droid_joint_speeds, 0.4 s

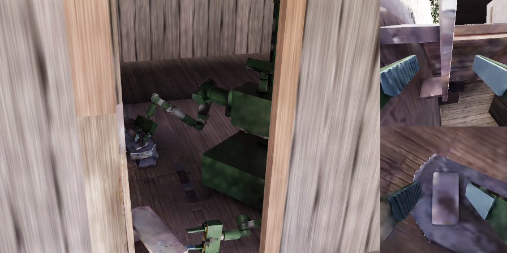R joints 68 -64 -13 -108 54 103 -42, 238 -759 146, 47 -7 -88, -12 -99 1, 71. L joints -105 -86 143 -69 -52 -25 -51, 737 51 118, 83 -54 12, -13 3 99, 86. Torso joints 29. Base. Camera 2023 1121 1512, -69 -57 -44, -64 77 0

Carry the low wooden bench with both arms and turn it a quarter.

[0.14, -0.14, -0.66, -0.74, -0.73, -0.50, 0.00, 0.17, 0.00, 0.00, 0.00, 0.00, 0.00, 0.00, 0.00, 0.00, 0.000, 0.000, 0.000, -0.005]
